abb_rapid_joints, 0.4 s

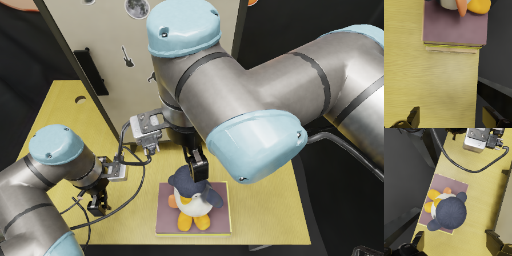R joints 121 -100 101 -91 -90 102, 288 7 456, 0 0 -100, 95 33 0, 88. L joints 45 -119 146 -116 -90 -138, 268 244 243, 0 0 -100, -100 -7 0, 88. Camera 79 -6 902, 53 2 -85, 1 -100 -1
T_ROB_R: MoveAbsJ [120.9,-100.2,101.5,-91.1,-90.3,102.1], vmax, fine, tool0;
T_ROB_R: g_MoveTo 87.5;
T_ROB_L: MoveAbsJ [45.4,-119.4,145.5,-116.4,-89.9,-138.1], vmax, fine, tool0;
T_ROB_L: g_MoveTo 87.6;

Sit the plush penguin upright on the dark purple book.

T_ROB_R: MoveAbsJ [120.9,-100.3,101.1,-90.7,-90.3,102.1], vmax, fine, tool0;
T_ROB_L: g_MoveTo 87.3;
